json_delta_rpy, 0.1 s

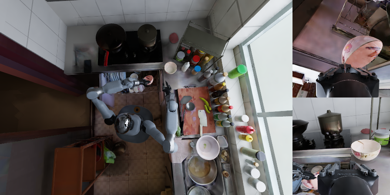R 488 -289 109, 85 35 -39, 34 -93 -12, 27. L 494 -142 -3, 38 -68 -62, 77 61 -20, 5. Camera 62 -198 1366, 18 5 -98, 20 -98 -1

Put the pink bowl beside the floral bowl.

{"right": {"grip": 0.28}, "left": {"position": {"x": -2.2, "y": -5.7, "z": 5.1}, "rotation": {"roll": 1.4, "pitch": -4.1, "yaw": -4.3}, "grip": 0.00}}
